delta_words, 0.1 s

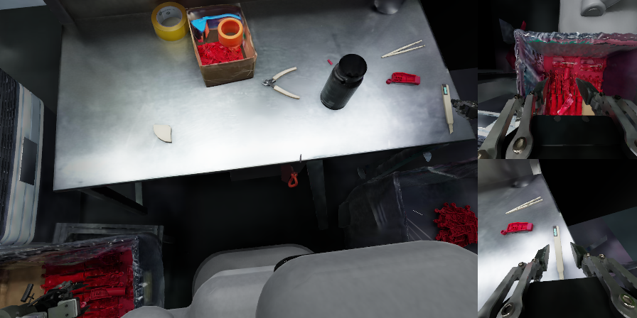R 626 791 414, 5 73 68, 100 0 -8, 45. L -422 937 -105, 26 95 16, 16 13 -98, 56. Camera 849, 0 95 30, 100 0 0

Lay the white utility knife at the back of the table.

R left 2 down 33 away 1 tipaway 2 close 1 L right 0 open 1
